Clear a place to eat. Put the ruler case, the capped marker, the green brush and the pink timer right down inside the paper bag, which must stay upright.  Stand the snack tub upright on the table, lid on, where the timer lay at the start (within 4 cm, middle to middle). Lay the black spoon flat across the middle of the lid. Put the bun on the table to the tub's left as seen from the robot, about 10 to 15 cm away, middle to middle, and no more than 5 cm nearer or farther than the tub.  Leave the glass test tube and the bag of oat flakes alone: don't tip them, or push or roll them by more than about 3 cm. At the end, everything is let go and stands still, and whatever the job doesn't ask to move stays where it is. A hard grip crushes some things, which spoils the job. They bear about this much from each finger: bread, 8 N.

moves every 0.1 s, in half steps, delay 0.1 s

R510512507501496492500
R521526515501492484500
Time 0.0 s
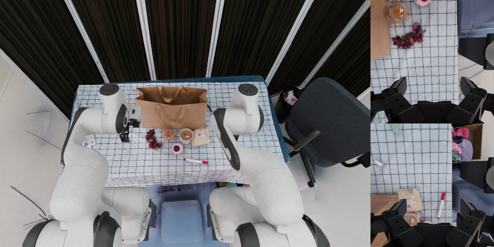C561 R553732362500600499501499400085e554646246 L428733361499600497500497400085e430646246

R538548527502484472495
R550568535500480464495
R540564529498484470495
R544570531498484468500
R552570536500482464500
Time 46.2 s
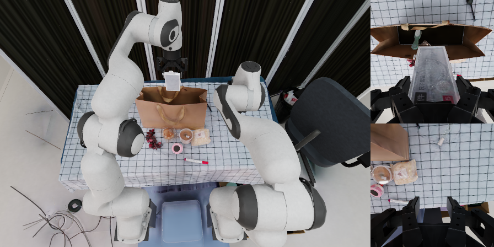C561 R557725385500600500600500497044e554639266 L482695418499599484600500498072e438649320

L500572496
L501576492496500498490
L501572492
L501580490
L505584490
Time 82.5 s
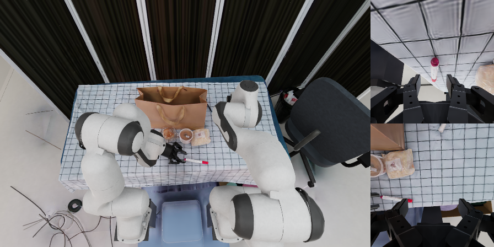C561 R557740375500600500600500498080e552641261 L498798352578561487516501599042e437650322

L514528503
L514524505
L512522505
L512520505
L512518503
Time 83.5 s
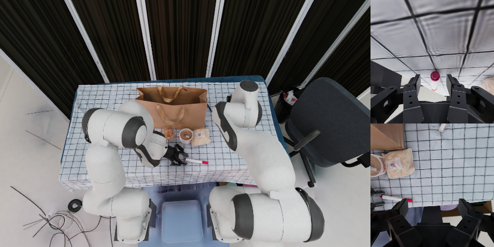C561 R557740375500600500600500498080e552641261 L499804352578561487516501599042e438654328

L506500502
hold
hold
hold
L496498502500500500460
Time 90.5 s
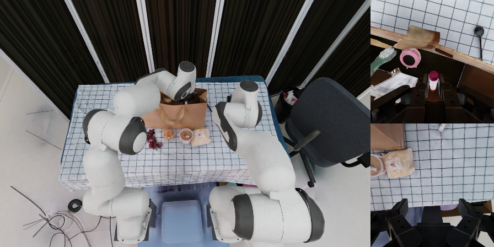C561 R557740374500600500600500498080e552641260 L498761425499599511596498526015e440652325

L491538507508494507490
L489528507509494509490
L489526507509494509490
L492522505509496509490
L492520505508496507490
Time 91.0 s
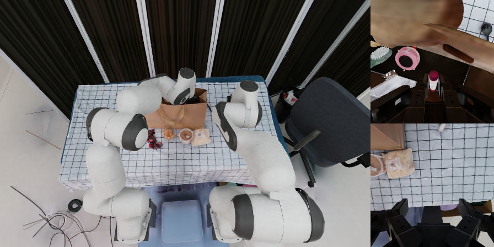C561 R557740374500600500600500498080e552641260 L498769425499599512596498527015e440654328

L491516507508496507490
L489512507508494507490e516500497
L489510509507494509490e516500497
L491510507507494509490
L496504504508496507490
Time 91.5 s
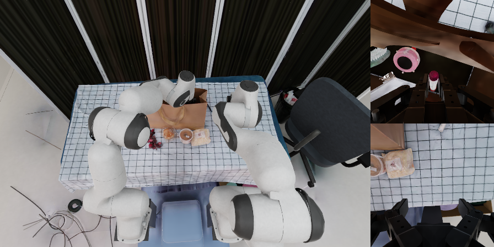C561 R557740374500600500600500498080e552641260 L497773425498599512596499527015e441656330

L496500506508496507490
L494498506508496507490
L491496507508494507490
L491494507508494507490
L491494507508494507517
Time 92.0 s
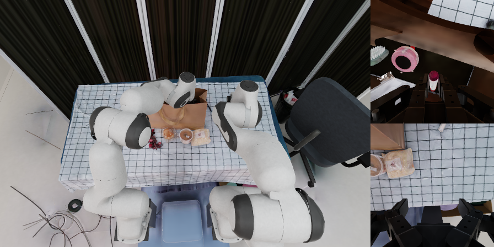C561 R557740374500600500600500498080e552641260 L498774425499599512596498527015e442656330

L491492507508496507517
L491492507508496507517
L494492506506496504509
L496492502504496504500
L496492500
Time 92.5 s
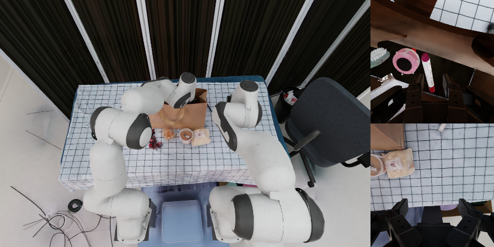C561 R557740374500600500600500498080e552641260 L497774426496599514596500528032e442656330

L496492500
L496492500
L494492500
L496492500
L496494498
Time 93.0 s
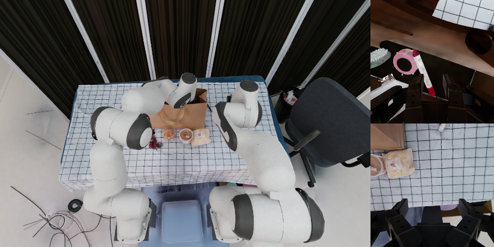C561 R557740374500600500600500498080e552641260 L497774426496599515596500529032e443656330

L498496496
L498500496
L498502494
L498502496
L498502496
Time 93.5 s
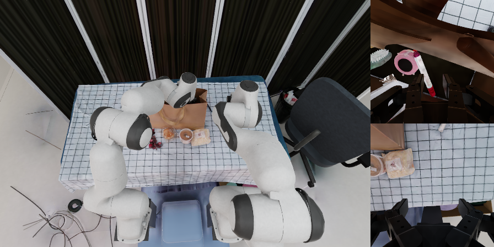C561 R557740374500600500600500498080e552641260 L497773426495599515596500529032e443655329

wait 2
L500470498
L500440498
L502438498
L504420498
L508412499
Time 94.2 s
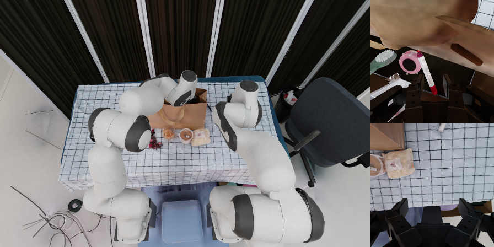C561 R557740374500600500600500498080e552641260 L496766426493598516596502529032e442653326

L508406499496502494500
L510428501497502492500
L508428501495504492500
L508426501495504492500
L510414501493504491500
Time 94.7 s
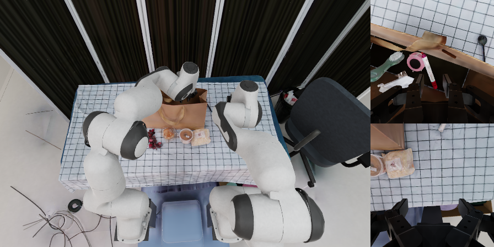C561 R557740374500600500600500498080e552641260 L495751425492598517595503530032e441649319

L512432503495504492500
L512426503495504492500
L514422501495504492500
L514412501493504491500
L514432503495504492500
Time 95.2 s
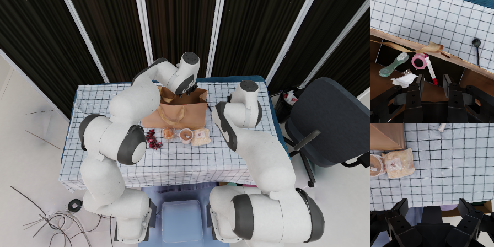C561 R557740374500600500600500498080e552641260 L495736425491598517595503531032e441646314

R486506503502504500500 L500430496495504492500
R470514506506508500500 L489432489493506489500
R457518507506508500500 L481428483491506489500
R439526508510512503500 L460444473491506489500
R425532509512514505500 L444462464493506491500
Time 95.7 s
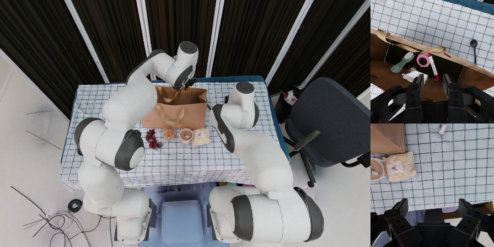C561 R553742376502600503600498494080e551641260 L491723424492598516595503531032e439644309

R415536510512518507500 L433484455493504491500
R433526506508514507500 L449498460493504491500
R433528508508514507500 L445506454493504491500
R427530513509516509500 L441506452495506492500
R415536516511518509500 L431506449495506490500
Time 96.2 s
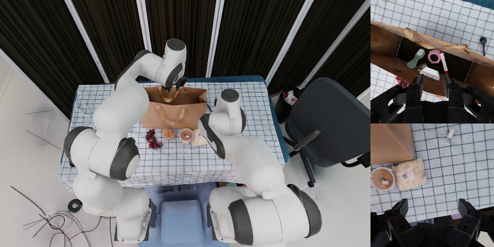C561 R541747377503599512599499485080e550641260 L479721417492599512595504531032e437641300

R431532511507514509500 L449502460497506490500
R427538513505514508500 L445500460497504490500
R423542517505516508500 L443502460499504490500
R412546522508518507500 L435504456497504490500
R429542517504514506500 L452504465499506490500
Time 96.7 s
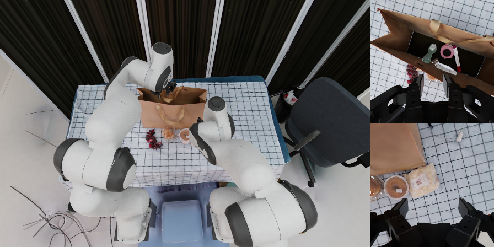C561 R528752379504598521597502476080e548640262 L465721410492599509595504531032e435639291

R427544517504514506500 L448502462499506490500
R426544521506516504500 L447500460499506488500
R420548525508518503500 L437502456499506488500
R440540522504514502500 L452500467499504488500
R438542524504514502500 L448500464499504490500
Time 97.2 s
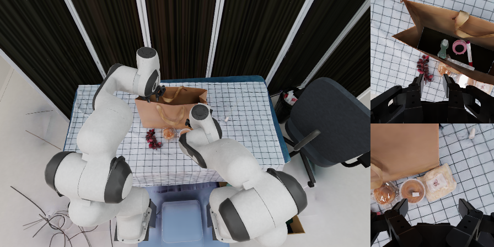C561 R513758380505596528594505467080e544640268 L452722402494600507595504530032e434638282

R434540532506516500500 L446500462499504490500
R421544537508518501500 L437502456499506490500
R434538532504514502500 L454500465499506490500
R428538533502514504500 L451500461499504490500
R423538535504514504500 L449498458499504490500
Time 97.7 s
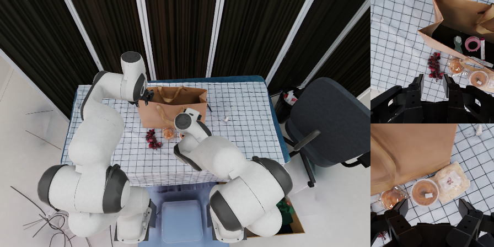C561 R502764381511593535591504459080e539640277 L440722396494600505595504531032e433638275

R413540538506518504500 L439500454499506488500
R426534533501514508500 L454498465499506488500
R422534533499516508500 L450498465499504490500
R421532537500518506500 L448498462499504490500
R409536538502520504500 L439498458499506490500
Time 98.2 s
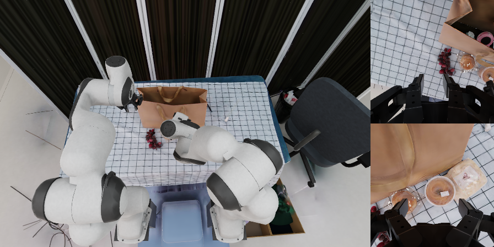C561 R491769384517589543588506453080e539641292 L428723389495600502595504531032e432639269

R421530535497516508500 L454498469501506490500
R421542535495518508500 L448498466501506492500
R429548535498518504500 L450498467501506492500
R433554536500518500500 L448498466500506494500
R440554530498516500500 L452498471500506494500
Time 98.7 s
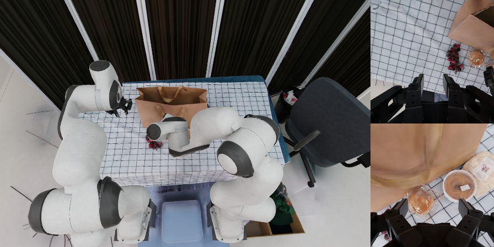C561 R477774387519587546584510447080e544645313 L416723382498600500595502531032e431640264

R456554531498514500500 L460496475500506496500
R472552532496512500500 L469496482500506498500
R486548533496510498500 L475496488502506500500
R494544532496510498500 L479496491502506500500
R496540530498510498500 L480496493502506500500
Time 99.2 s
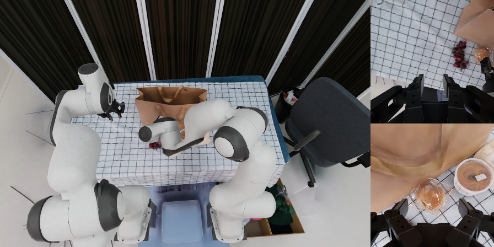C561 R471781388521586546582510444080e543652325 L411723378500600500595500531032e431640262

R494538528498508498500 L480496493502506500500
R494536526498508498500 L480496493502508500500
R494536526498508498500 L480496493502508500500
R496534526498508498500 L482494493502508500500
R500528524496506498500 L486494495502506500500
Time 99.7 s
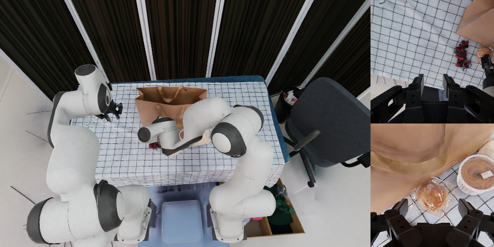C561 R470784389522586547581511442080e541654329 L408724377500600499595500531032e431640261

R503524522496506498500 L490494497502506500500
R503520522496506498500 L492494497502506500500
R505518522498506496500 L494496500502506500500
R505518522498506496500 L494496500502506500500
R501518518 L494496500
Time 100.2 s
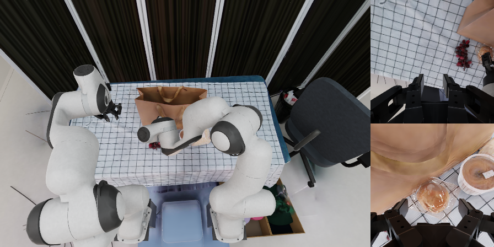C561 R470785391523586546580510441080e541656331 L408723377500600499595500530032e431640261

R497518510 L496496500
R498512504
R498504500
R500496500
R502490500
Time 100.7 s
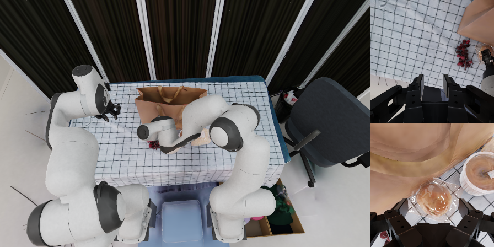C561 R470788392524587544579509440080e541659334 L407723376500600500596500529032e432640260

R502490500
R504490500
R504492500
R504492500
R504492500
R504492500
R504494498
R504496496
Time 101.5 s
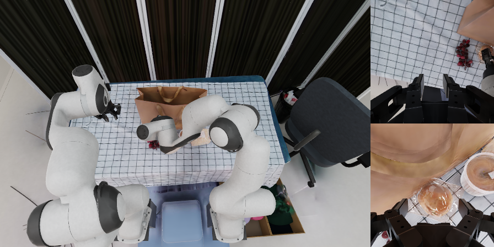C561 R469787393524586545579509440080e541658334 L407723376500600500596500529032e432640260

R504500494
R504502494
R504502494
R502502496
hold
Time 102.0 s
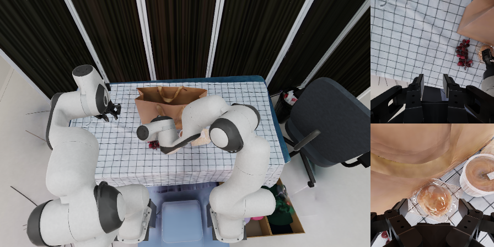C561 R470787392524586545580509440080e541658333 L407723376500600500596500529032e432640260

hold
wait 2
R500502502496496498500
R498502504492492493500
R496504504489490489500
R496506506487490487500
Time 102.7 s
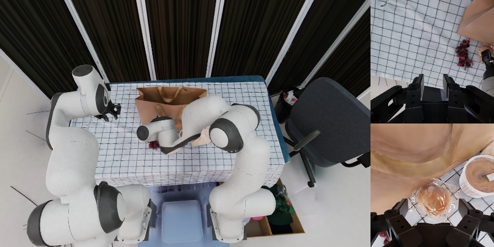C561 R470787392525586545582506443080e541658333 L407723376500600500596500529032e432640260

R494506506489494491500
R490508503492498495500
R488510499492500497500
R488512497492502499500
R488512499492502499500
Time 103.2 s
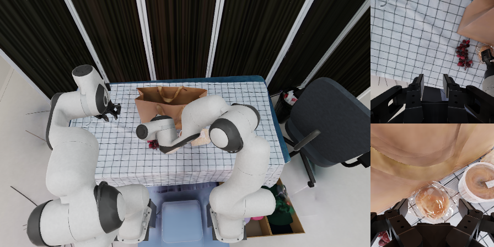C561 R471786393527586544584501446080e540658333 L407723376500600500596500529032e432640260

R488512501494502500500
R492512501
R494512500
R498508500
hold
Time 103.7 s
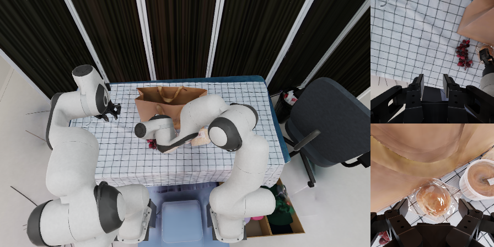C561 R469788392527587542584500446080e540660335 L407723376500600500596500529032e432640260

hold
R502494500
R502494500
R502494500
R502494500
R502494500
R502494500
R502494500
R502494500
R502494500
R502494500
R502496498
hold
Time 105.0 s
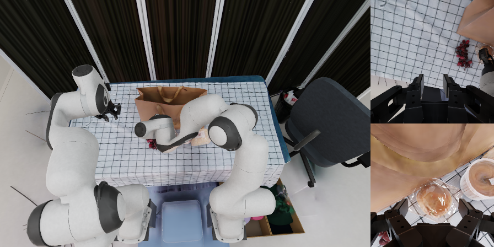C561 R469788393527587542584500446080e540660335 L407723376500600500596500529032e432640260

hold
R502502496
R502502496
R502502496
hold
hold
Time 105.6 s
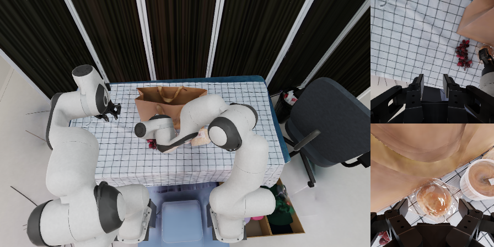C561 R469788393527587542584499446080e540660335 L407723376500600500596500529032e432640260

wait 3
R500500500500496502500
R502500500500490502500
R502500498500486502500
R502500500500482502500
R504500504502486502500
R503500508502490502500
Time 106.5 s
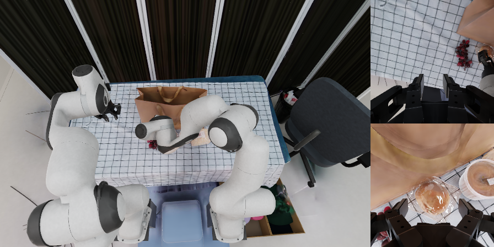C561 R469788391526587542587498450080e540659334 L407723376500600500596500529032e432640260

R501502510502492502500
R499502512502492502500
R497504512502492504500
R499504510502494504500
R500504506
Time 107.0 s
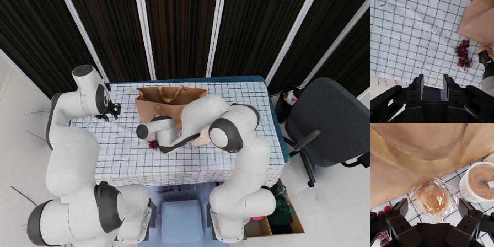C561 R470787392524587544588500453080e541658333 L407723376500600500596500529032e432640260

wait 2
R494500498
R496500498
R496500498
R496500500500506500500
R496500500500512500500
R496502500500516500500
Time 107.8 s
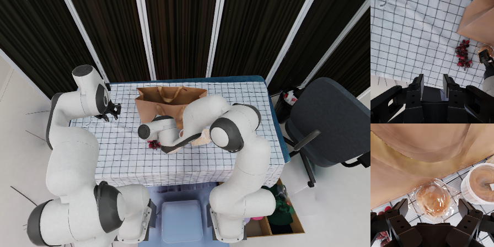C561 R470788392523587544588500453080e541658333 L407723376500600500596500529032e432640260

R496502502500520498500
R494502500498518498500
R492504497498514498500
R492506497496512500500
R496508496496512500500
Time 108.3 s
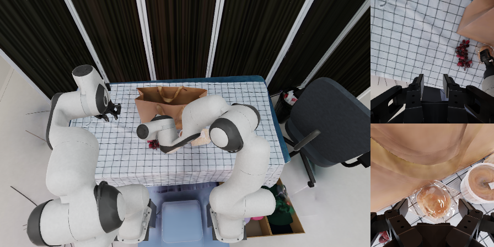C561 R470787393525586545586502450080e540658333 L407723376500600500596500529032e432640260

R496508498496510498500
R496508498496508498500
R494508500496504500500
R496508500
R500506502
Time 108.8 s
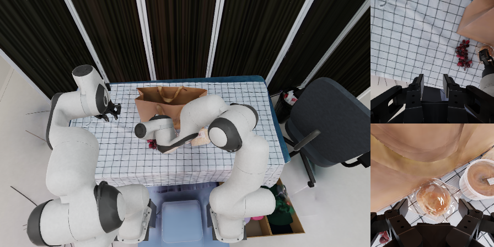C561 R469788392527587542584500446080e540659334 L407723376500600500596500529032e432640260

R504502502
hold
R502496500
R500496500
R500496500
R500496500
R500496500
R500496500
R500496500
R500496500
R500496500
R500496500
R500496500
R500496500
R500496500
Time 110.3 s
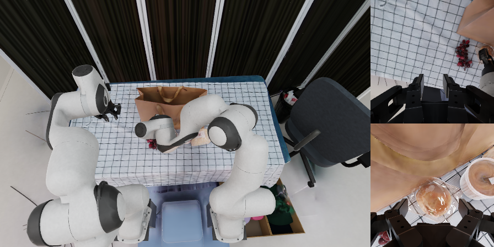C561 R469788393527587541584500446080e540660335 L407723376500600500596500529032e432640260

R502496500
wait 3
R502502496
R502502496
R504508498500502500496
R506514498
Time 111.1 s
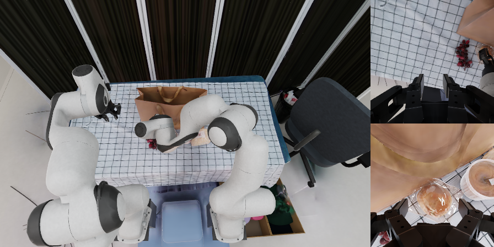C561 R469788393527587542584500446080e540660335 L407723377500600500596500529032e432640260

R506522502500502500504
R506526504500502500508
R503530508502502500508
R499528508
R495530508
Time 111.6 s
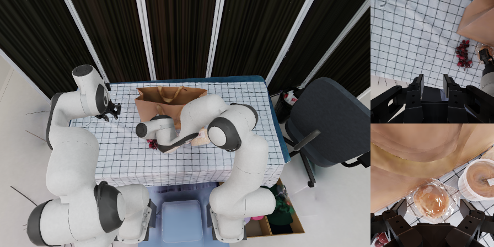C561 R471789393528587541584499446084e539660335 L407723377500600500596500529032e432640260

R493534508
R493538510
R493536510
R491532509
R489526509
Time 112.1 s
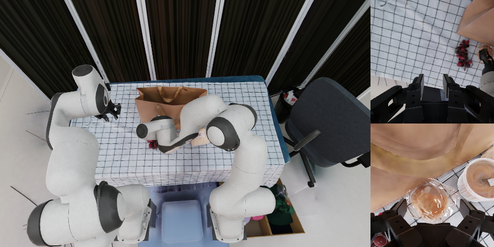C561 R472791393529587541584498446084e539661336 L407723377500600500596500529032e432640260

R489522511
R489522511
R489520509
R491516507
R491508507
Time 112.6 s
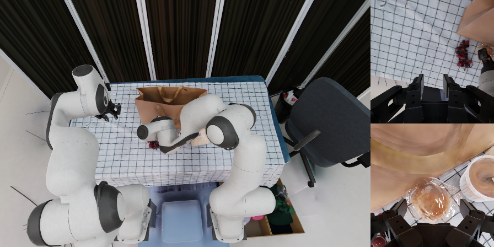C561 R471794393528586542584500445084e539662337 L407723377500600500596500529032e432640260

R496502506
R498496504
R502494502
R504494500
R504494498
